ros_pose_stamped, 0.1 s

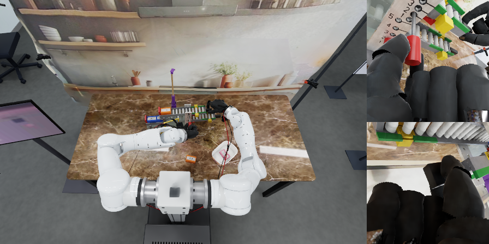R 598 -177 189, -7 88 -48, -100 -8 -1, 10, tips 17 -133 202, 20 -152 185, -24 -127 100, -12 -128 91, 9 -120 81. L 489 -60 161, 88 13 -45, 1 -97 -26, 14, tips -16 131 201, -10 148 189, -28 125 101, -16 123 93, 2 118 87. Camera -164 -33 1264, 53 1 -85, 3 -100 0
right_pose: {position: {x: 0.5982, y: -0.1773, z: 0.1887}, orientation: {x: -0.634, y: 0.580, z: 0.375, w: 0.348}}
right_gripper: {position: 0.0097}
right_thumb: {thumb_x: 0.0170, thumb_y: -0.1331, thumb_z: 0.2017}
right_index: {index_x: 0.0195, index_y: -0.1519, index_z: 0.1847}
right_middle: {middle_x: -0.0242, middle_y: -0.1269, middle_z: 0.0998}
right_ring: {ring_x: -0.0125, ring_y: -0.1285, ring_z: 0.0913}
right_little: {little_x: 0.0087, little_y: -0.1200, little_z: 0.0815}
left_pose: {position: {x: 0.4894, y: -0.0604, z: 0.1612}, orientation: {x: -0.848, y: 0.064, z: -0.513, w: 0.115}}
left_gripper: {position: 0.0143}
left_thumb: {thumb_x: -0.0163, thumb_y: 0.1306, thumb_z: 0.2006}
left_index: {index_x: -0.0102, index_y: 0.1478, index_z: 0.1895}
left_middle: {middle_x: -0.0284, middle_y: 0.1254, middle_z: 0.1006}
left_ring: {ring_x: -0.0162, ring_y: 0.1226, ring_z: 0.0929}
left_little: {little_x: 0.0024, little_y: 0.1176, little_z: 0.0866}

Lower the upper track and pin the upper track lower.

right_pose: {position: {x: 0.5984, y: -0.1772, z: 0.1889}, orientation: {x: -0.634, y: 0.580, z: 0.375, w: 0.348}}
right_gripper: {position: 0.0000}
right_thumb: {thumb_x: 0.0167, thumb_y: -0.1336, thumb_z: 0.2017}
left_pose: {position: {x: 0.5058, y: -0.0580, z: 0.1623}, orientation: {x: -0.848, y: 0.063, z: -0.514, w: 0.116}}
left_gripper: {position: 0.0000}
left_thumb: {thumb_x: -0.0169, thumb_y: 0.1311, thumb_z: 0.2005}
left_index: {index_x: -0.0103, index_y: 0.1482, index_z: 0.1897}
left_ring: {ring_x: -0.0163, ring_y: 0.1226, ring_z: 0.0928}
left_little: {little_x: 0.0023, little_y: 0.1177, little_z: 0.0865}
